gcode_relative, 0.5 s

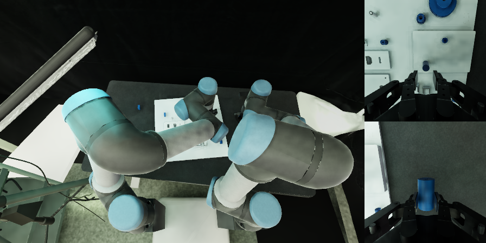R 440 -286 65, 0 0 -100, 4 -100 0, 30. L 442 -67 88, 0 0 -100, 6 -100 0, 30. Camera -37 35 1001, 46 1 -89, -2 -100 -2

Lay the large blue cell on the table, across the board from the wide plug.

T1 G91 G1 X0.0 Y-0.1 Z-17.1 A0.0 B0.0 C0.0 S0.0
T2 G91 G1 X7.9 Y-0.9 Z-15.1 A0.0 B0.0 C0.0 S30.2
